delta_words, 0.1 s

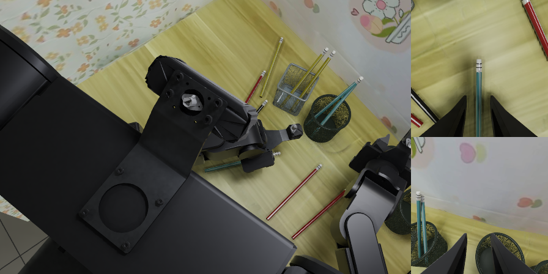R 364 738 257, 53 43 73, 81 0 -59, 29. L 124 880 280, 30 95 7, 23 0 -97, 29. Base. Camera 908, 0 94 35, 100 0 0

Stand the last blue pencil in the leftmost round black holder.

R right 0 open 1 L right 1 down 1 tipaway 0 open 1
